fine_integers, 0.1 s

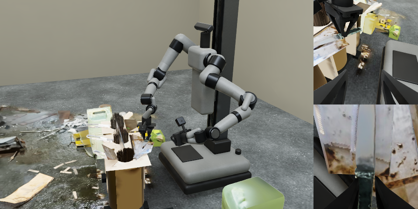R 397 91 23, 5 9 -99, 85 -53 0, 21. L 287 270 98, 17 -92 -35, -97 -22 9, 46. Camera 925 1694 854, -33 -88 -34, -94 35 0
39686,9127,2266,-27022,-14950,-1376,2145,28717,27039,9764,16757,-12557,10729,4612

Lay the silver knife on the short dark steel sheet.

39666,9131,2272,-26998,-14935,-1363,819,28806,27229,9858,16792,-12662,10736,4547
